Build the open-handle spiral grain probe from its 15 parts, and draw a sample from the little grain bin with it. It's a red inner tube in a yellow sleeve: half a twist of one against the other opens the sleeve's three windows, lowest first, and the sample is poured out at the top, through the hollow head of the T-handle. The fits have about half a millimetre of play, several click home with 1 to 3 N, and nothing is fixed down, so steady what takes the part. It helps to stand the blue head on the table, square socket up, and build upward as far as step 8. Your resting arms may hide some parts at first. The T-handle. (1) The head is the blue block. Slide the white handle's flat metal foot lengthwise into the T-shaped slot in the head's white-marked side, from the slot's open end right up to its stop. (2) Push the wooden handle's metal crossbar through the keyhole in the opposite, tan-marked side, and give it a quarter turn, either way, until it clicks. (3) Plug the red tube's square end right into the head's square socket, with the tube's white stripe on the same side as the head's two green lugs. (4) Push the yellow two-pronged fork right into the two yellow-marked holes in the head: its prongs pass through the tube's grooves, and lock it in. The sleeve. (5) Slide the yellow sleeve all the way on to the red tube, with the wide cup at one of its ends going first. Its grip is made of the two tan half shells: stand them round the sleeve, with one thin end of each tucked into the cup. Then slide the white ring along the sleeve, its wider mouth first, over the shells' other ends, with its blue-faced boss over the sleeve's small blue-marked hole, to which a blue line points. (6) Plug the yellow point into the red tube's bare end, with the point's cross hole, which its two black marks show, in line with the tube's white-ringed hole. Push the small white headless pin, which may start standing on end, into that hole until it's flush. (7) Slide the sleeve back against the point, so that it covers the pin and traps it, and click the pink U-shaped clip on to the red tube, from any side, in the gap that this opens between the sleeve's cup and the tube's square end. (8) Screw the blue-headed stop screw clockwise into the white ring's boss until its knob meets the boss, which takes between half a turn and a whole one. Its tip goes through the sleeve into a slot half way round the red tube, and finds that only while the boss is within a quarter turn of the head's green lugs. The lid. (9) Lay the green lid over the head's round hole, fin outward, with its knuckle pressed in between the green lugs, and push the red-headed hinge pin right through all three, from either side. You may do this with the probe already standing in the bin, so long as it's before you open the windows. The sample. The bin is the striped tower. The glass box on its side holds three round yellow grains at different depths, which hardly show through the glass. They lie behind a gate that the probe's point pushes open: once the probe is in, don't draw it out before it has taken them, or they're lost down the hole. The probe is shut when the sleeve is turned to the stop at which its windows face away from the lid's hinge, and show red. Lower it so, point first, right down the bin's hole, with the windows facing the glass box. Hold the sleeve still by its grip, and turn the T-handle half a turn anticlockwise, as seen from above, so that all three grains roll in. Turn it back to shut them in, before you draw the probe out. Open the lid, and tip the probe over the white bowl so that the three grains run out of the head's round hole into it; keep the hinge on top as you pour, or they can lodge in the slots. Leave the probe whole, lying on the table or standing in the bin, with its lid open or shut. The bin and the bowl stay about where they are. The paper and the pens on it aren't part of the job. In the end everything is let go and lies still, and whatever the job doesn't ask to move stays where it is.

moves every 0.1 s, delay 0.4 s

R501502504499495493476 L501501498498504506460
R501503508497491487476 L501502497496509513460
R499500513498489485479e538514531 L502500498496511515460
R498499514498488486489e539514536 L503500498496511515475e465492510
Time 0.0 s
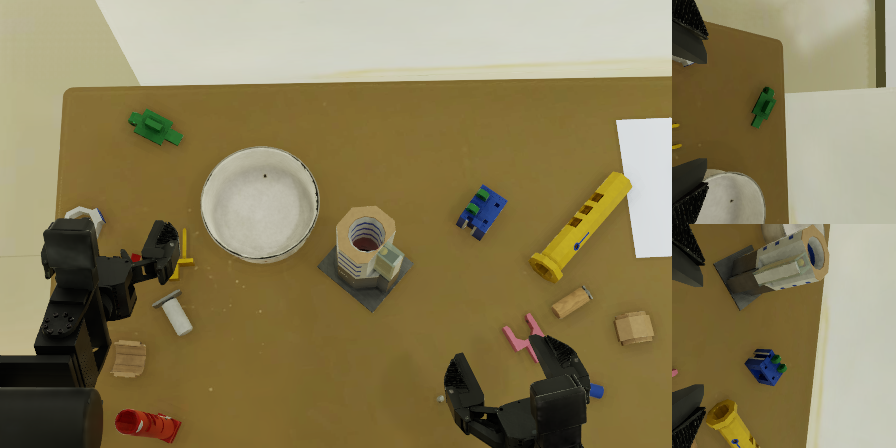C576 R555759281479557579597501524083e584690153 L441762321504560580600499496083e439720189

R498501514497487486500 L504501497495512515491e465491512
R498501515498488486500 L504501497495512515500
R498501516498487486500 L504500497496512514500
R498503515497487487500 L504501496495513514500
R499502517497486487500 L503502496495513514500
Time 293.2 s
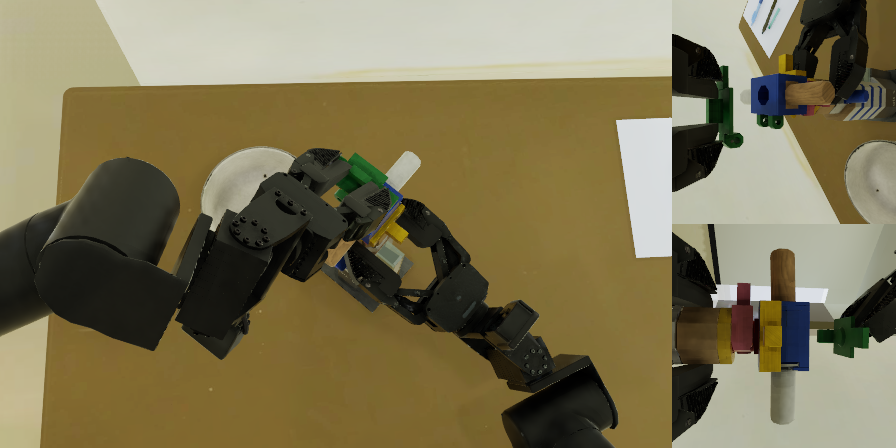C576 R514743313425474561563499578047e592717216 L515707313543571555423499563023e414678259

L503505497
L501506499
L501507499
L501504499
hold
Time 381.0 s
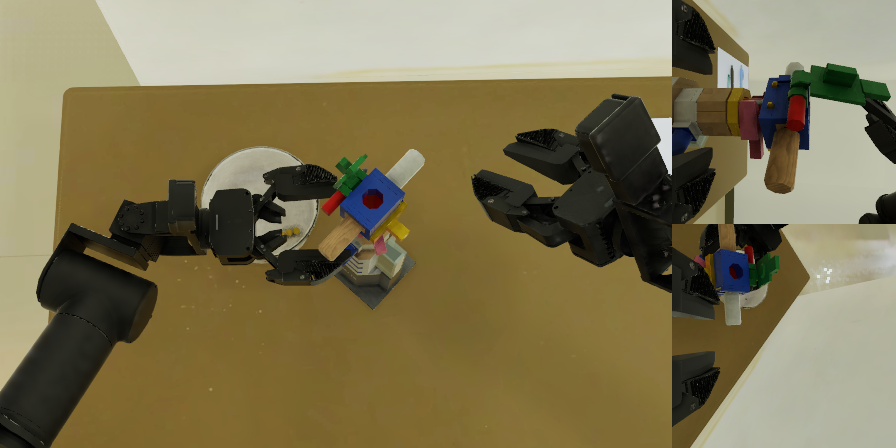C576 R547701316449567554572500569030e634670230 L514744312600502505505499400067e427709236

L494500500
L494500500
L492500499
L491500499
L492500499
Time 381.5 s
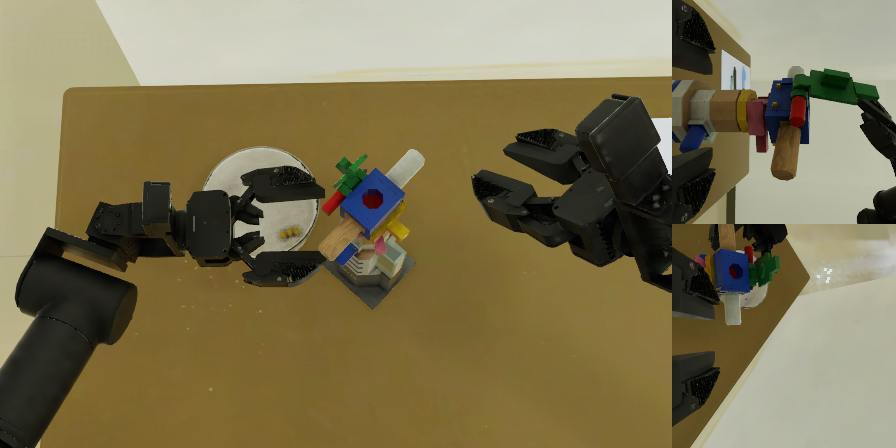C576 R547701316449567554572500569030e634670230 L508744312600502505505500400067e424709235

L495500500
L498501500
hold
hold
hold
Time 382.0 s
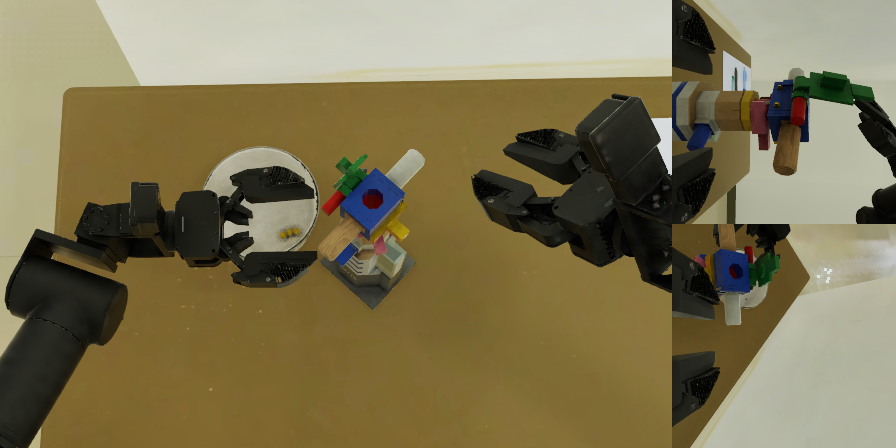C576 R547701316449567554572500569030e634670230 L505744311600502505505499400067e423708235

hold
hold
hold
hold
hold
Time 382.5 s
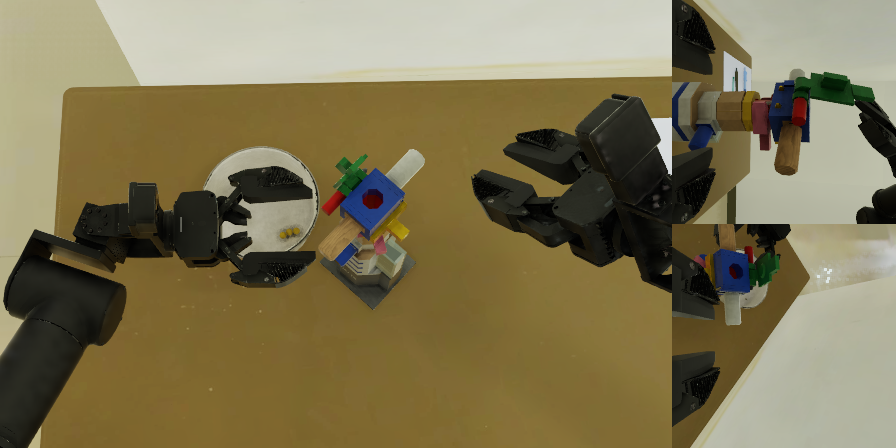C576 R547701316449567554572500569030e634670230 L505744312600502505505499400067e423708235

hold
hold
hold
hold
hold
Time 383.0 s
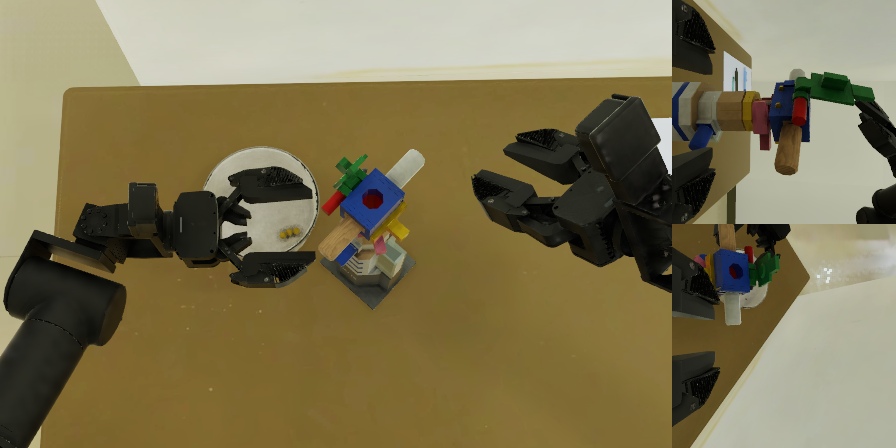C576 R547701316449567554572500569030e634670230 L505744311600502505505499400067e423708235

done
